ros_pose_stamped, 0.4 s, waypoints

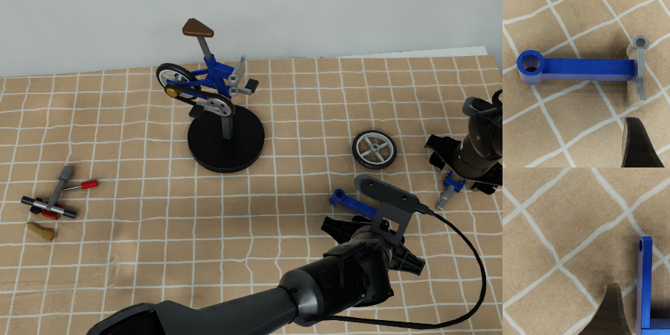R 368 -383 18, 18 -18 -97, -68 -74 1, 57. L 262 -198 65, 47 -37 -80, -59 -81 4, 26. Camera 12 26 776, 48 -6 -88, -13 -99 0
right_pose: {position: {x: 0.3684, y: -0.3832, z: 0.0178}, orientation: {x: 0.924, y: -0.359, z: 0.119, w: 0.052}}
right_gripper: {position: 0.0575}
left_pose: {position: {x: 0.2622, y: -0.1978, z: 0.0645}, orientation: {x: 0.905, y: -0.287, z: 0.294, w: 0.114}}
left_gripper: {position: 0.0258}

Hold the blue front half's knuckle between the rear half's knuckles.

right_pose: {position: {x: 0.3683, y: -0.3833, z: 0.0177}, orientation: {x: 0.924, y: -0.359, z: 0.119, w: 0.052}}
right_gripper: {position: 0.0583}
left_pose: {position: {x: 0.2884, y: -0.2159, z: 0.0254}, orientation: {x: 0.904, y: -0.290, z: 0.292, w: 0.118}}
left_gripper: {position: 0.0248}
